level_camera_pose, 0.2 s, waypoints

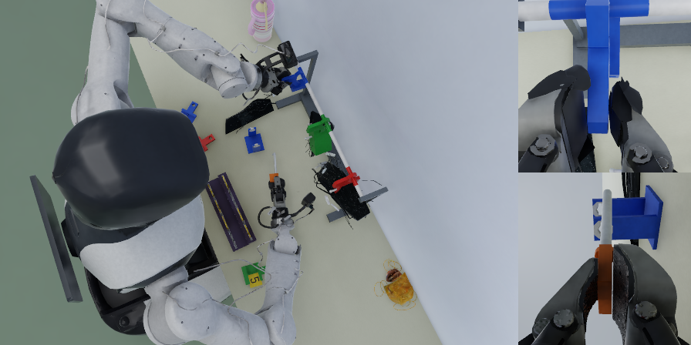R 70 1254 305, -8 8 99, 2 100 -8, 8. L 91 1022 565, 68 66 31, 37 5 -93, 10. Camera 1330, 1 97 25, 100 -1 0
R518813326492508599502600492008 L523755391568566531537505407010

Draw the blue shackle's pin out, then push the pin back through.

R518813326492508599502600492000 L525756392569566530537503407000
